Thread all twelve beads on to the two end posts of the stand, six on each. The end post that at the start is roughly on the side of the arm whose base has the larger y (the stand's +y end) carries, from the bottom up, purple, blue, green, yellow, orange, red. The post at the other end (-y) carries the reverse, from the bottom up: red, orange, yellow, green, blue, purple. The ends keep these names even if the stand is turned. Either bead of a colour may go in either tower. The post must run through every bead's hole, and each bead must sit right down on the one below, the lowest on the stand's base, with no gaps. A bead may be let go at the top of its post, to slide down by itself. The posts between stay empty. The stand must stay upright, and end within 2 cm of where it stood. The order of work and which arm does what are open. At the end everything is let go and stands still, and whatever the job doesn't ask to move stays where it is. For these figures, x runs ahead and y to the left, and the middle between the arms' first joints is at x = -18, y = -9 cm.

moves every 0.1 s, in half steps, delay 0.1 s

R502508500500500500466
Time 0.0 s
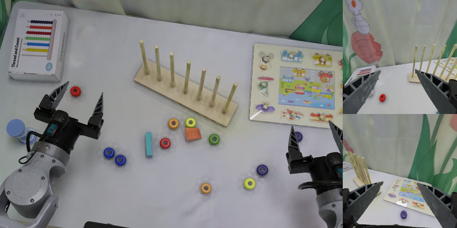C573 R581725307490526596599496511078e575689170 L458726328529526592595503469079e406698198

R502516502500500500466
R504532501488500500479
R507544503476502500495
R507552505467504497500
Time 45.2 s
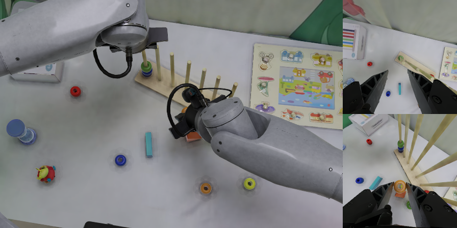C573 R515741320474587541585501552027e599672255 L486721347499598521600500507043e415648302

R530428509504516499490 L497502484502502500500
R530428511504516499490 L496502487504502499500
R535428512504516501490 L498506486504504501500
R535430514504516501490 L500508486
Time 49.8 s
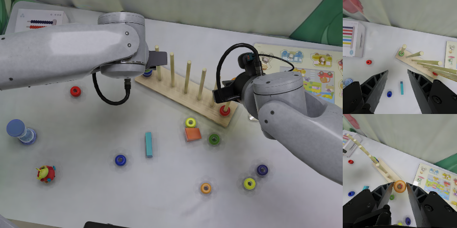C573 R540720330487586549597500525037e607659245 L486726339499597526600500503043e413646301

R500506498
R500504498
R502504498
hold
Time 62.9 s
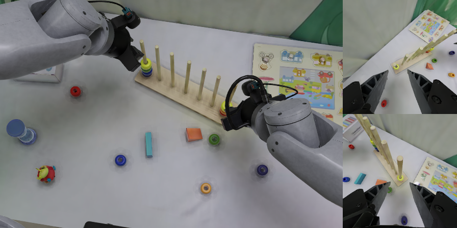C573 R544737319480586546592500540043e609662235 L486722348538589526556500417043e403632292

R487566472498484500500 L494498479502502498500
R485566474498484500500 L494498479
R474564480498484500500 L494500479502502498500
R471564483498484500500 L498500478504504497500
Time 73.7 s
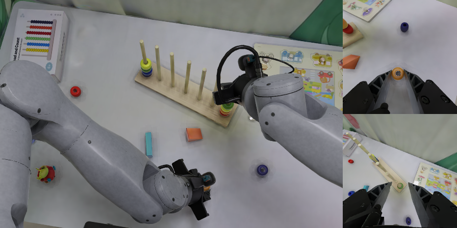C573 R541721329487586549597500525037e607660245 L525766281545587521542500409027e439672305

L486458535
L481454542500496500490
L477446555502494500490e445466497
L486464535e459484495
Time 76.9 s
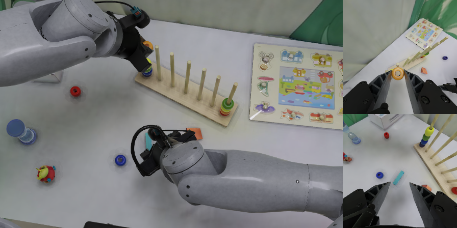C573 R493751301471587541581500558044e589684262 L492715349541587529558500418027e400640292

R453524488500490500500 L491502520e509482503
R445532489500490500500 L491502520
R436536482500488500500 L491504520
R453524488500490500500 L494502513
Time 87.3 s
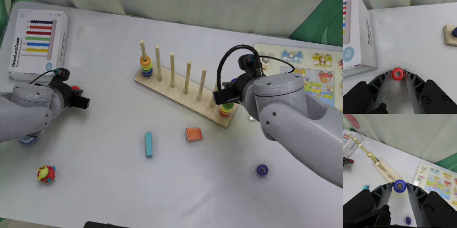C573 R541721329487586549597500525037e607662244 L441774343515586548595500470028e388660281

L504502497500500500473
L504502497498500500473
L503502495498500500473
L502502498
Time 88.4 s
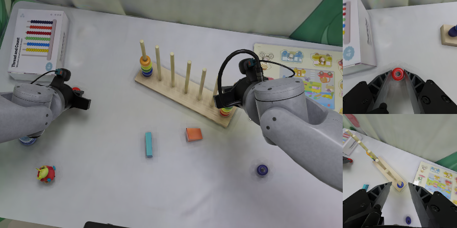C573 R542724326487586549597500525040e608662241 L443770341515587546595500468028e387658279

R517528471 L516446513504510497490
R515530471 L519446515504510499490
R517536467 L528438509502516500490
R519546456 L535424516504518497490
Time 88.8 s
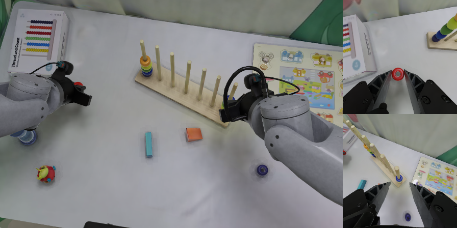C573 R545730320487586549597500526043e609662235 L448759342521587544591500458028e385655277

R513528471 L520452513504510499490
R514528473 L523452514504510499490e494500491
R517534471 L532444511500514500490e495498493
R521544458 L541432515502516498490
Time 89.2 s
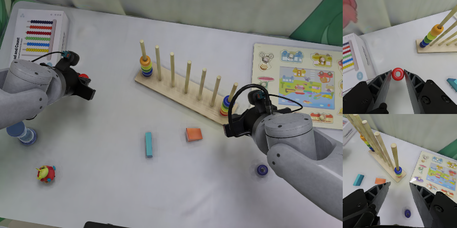C573 R547736314487586549597500526043e610662229 L453749343525587542586500449028e384653275

R515528471 L526456512504510497490
R516528473 L529454515504512497490
R519534470 L537446512500516500490
R526544459 L544430521504518499490
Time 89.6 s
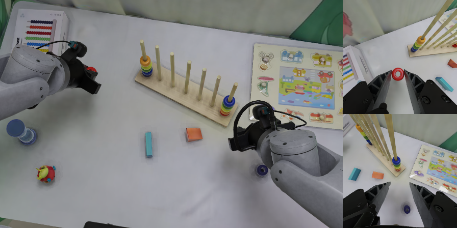C573 R551743309487586549597500526043e611661224 L460740345529587539580499440028e384651276

R518528473 L529454515504512499490
R518528473 L527458518504510499490
R519534470 L537450516502516500490
R526544461 L548436520502518500490
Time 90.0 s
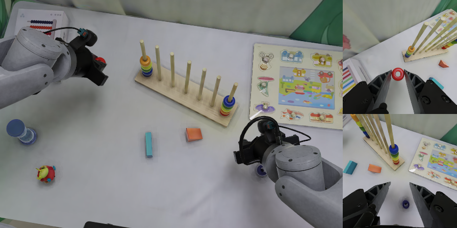C573 R554749303486586549597501526043e611660220 L467731346534587536573499432028e387648279

R520528476 L529456517502510500490
R520530476 L533460517504512497490
R522536474 L543456517502516500490
R525544465 L550446522504516499490
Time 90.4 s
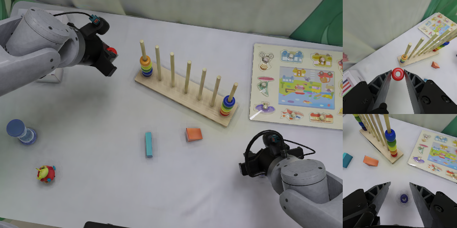C573 R558756298486586549597501526043e611659217 L475723349537587532566499425028e390645283

R518530477 L536460518504510499490
R515526483 L529476515502508500490
R514526487 L533482513500508500490
R512526486 L533482515502506500490
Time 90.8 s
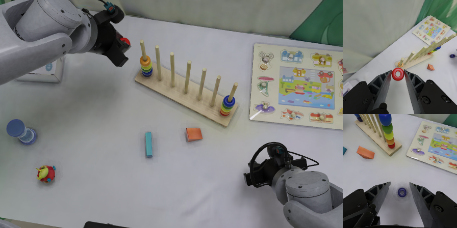C573 R561761294487586548597501525043e611659216 L482718351540587529560499420028e395642288

R508522488 L528484511502504500490
R507516491 L522486508502504500490e520474513
R505512493 L514488508e517470507
R503510495 L508492509
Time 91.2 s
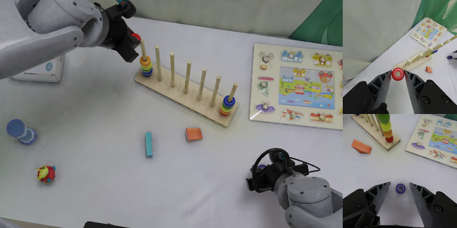C573 R562765292487587548597501525043e611659216 L486716352541587529558500419028e399640291

R503510495 L512496508
R503510495 L514496508
R503510495 L513498506
R504512497 L513498506
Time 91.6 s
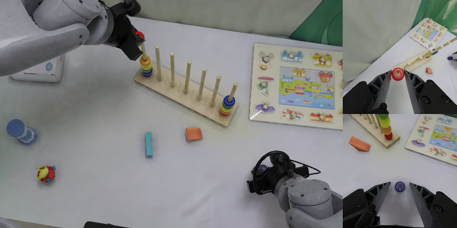C573 R563766291487587548597501525043e611659216 L489716353540587529558500419028e401638292

R502508498 L509498505e511484504
L503496506e508484501
L499494504
L499494504
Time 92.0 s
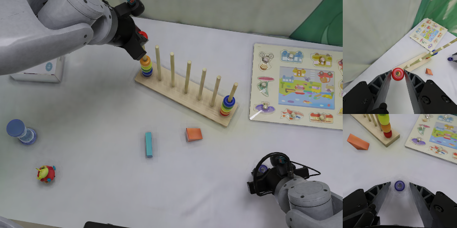C573 R563767291487587548597501525043e611660216 L490716353540587529558500419028e403636293

L501494504
L500496502
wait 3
R500504500 L498504502
R500510500 L498510502
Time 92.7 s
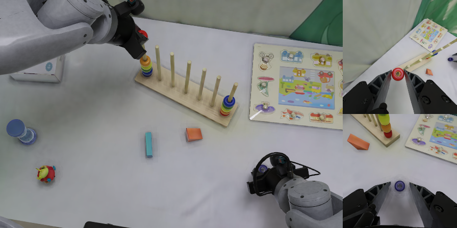C573 R563768291487587548597501525043e611660216 L490716354541586529558500419028e403636293

R500510500 L496512501
R500510500 L498514498
R500512500 L500516498
R500510498 L500514498
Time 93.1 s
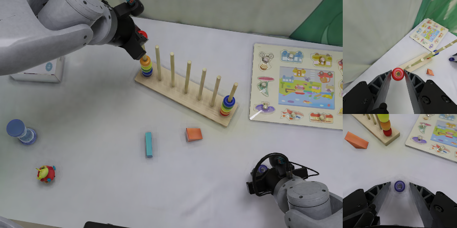C573 R563770291487587548597501525043e611661217 L490718354541586530558500419028e403636293

R500508498 L500514498e507492503
R500510500 L498514500e509492503
R500510500 L498510500
R500510500 L500510500
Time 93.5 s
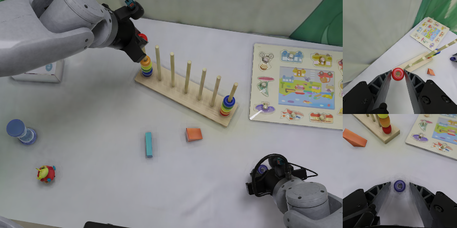C573 R563772291487587548597501525043e611662218 L489720354541586529558500419028e403636293

R500512500 L500514500
R500510500 L500514498
R500504498500500500460 L500508498498500500514
R500502500500500500460 L500506500500502500511
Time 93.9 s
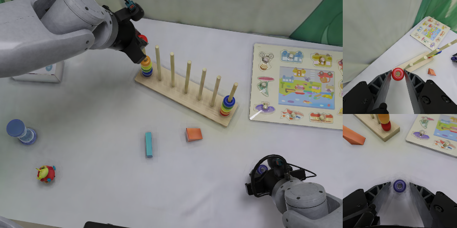C573 R563773291487587548597501525029e611663219 L490722354541586529558500419029e404637294

R500500500500500498471 L500504500500502500508
R500500500500500498473 L500504498
R500500500500500500473
R500500500500500500473
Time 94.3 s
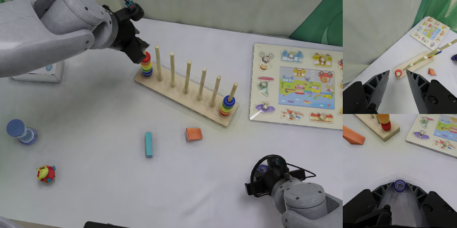C573 R563773291487587548597500525027e611663219 L490722354541586529558500418038e404637294

hold
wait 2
R498486500 L498500498
R496474503 L493498497
R494448513 L487494496
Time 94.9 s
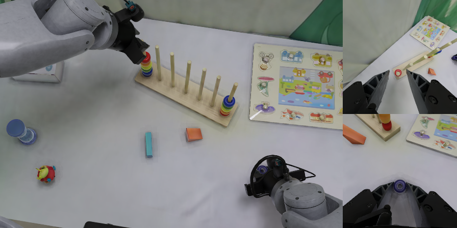C573 R562771290487587548597500525027e611662218 L489722353541587529558500418038e403637293

R491432520 L483490495
R495448519 L487492496
R492448522 L487492496
R488438522 L485490496
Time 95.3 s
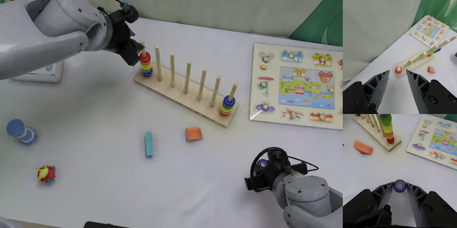C573 R561761292488588547597500525027e611658215 L487721352541587529558500418038e401636292

R481426532 L483488497
R490454522 L489492498
R488454524 L489492498
R484444525 L485492496
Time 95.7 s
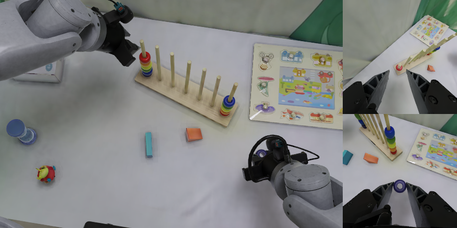C573 R558751296488588547597500525027e611656215 L484720351541587529558500418038e399636290

R478428536 L481490497
R486454525 L487492498
R484454527 L487490498
R481446530 L485490496e492486489
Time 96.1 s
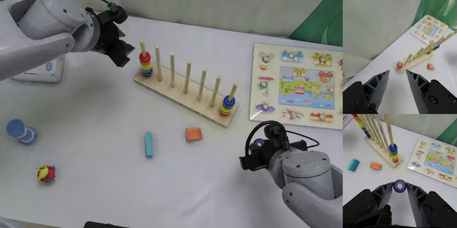C573 R555741301488588547597500524027e611656216 L481719350541587529557500418038e397636288

R474430541 L484488499e492486487
R482456527 L490490500
R481456530 L488492500
R477448534 L485490496
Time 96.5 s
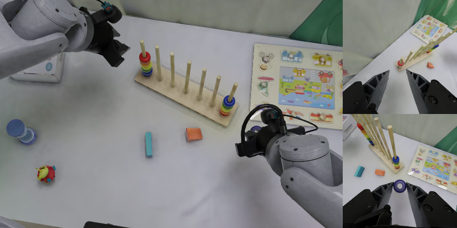C573 R552732306488588547597500524027e611657220 L479717350541587529557500418038e395634286

R474434547 L481488497
R483458531 L490492500
R481460534e497518529 L490492500
R479456542e494522546 L485490496
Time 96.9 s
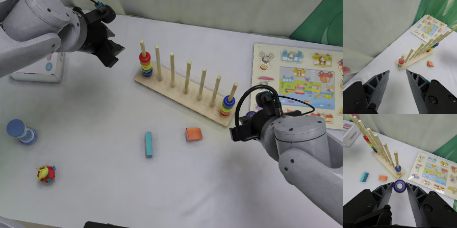C573 R548722313489587548597499525027e611658227 L476716349541587529558500418038e393634284

R472454547 L483488497
R479468534 L490492500e496486490
R481478534 L492492499e499484494
R484486535 L490492500
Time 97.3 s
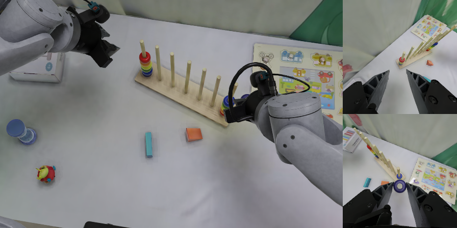C573 R544716320488587548597500525027e610661235 L473715349541587529558500418038e392633282

R483488533 L492492499
R487490529 L492494499
R488492522 L496494499
R491492516 L496496501
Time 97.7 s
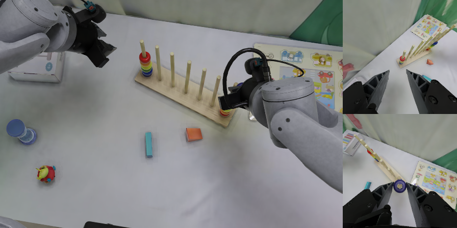C573 R542715325488587548597500525027e608662240 L472714349541587529558500418038e391632281

R494496511 L496496501
R494500513e498488513 L496496501e504488497
R494500515e498486514 L496496501e504486497
R497498517 L498496500
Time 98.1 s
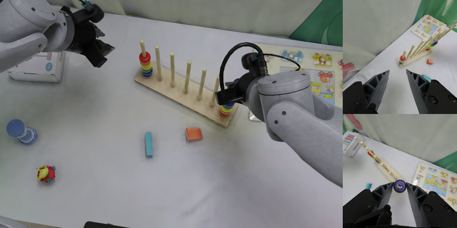C573 R541715327488587548597500525027e607662243 L471713349541587529558500418038e391631280

R494498515 L498496500
R495500507
R497498505
R500498502
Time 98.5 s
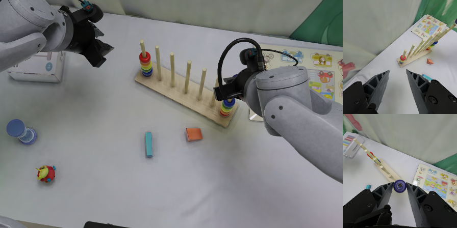C573 R540715329488587548597500525027e607661245 L471713348541587529558500418038e391631280

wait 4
R500506502
R498512502
R500514500
R498514498
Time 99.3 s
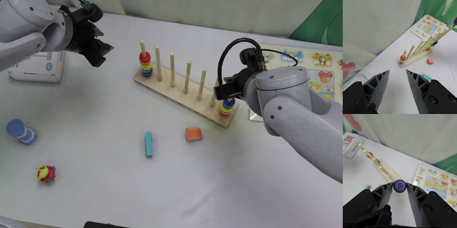C573 R541716330488587548597500525027e607662245 L471713349541586529558500418038e391631280

R500514500
R500512498
R500512500
R498514500e500490502
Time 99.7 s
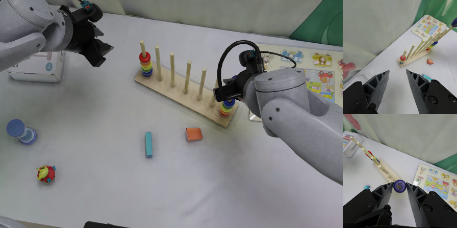C573 R541718330488587549597500525027e607662245 L471713349541586529558500418038e391631280

R498512498e500488502
R502506502
R502510502
R502510500
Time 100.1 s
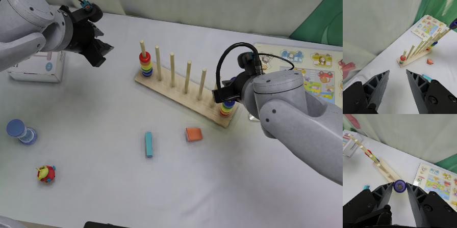C573 R540720330487586549597500525027e607661245 L471713349541586529558500418038e391631280

R500508500500500500514
R500504500500500500511
R500504498498502500509
R500504500
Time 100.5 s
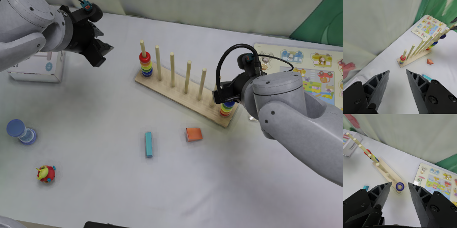C573 R540721330488587548597500525037e607662245 L471713349541586529558500418038e391631280

hold
hold
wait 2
R514486477
R529472455
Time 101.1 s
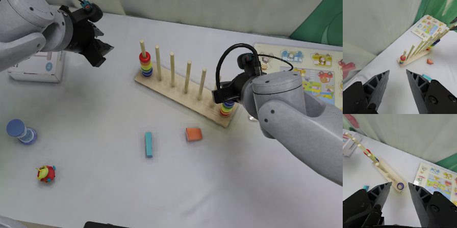C573 R541721328487587547597501525037e607661243 L471713349541586529558500418038e391631280

R536464451
R527476469
R527482477
R524484476
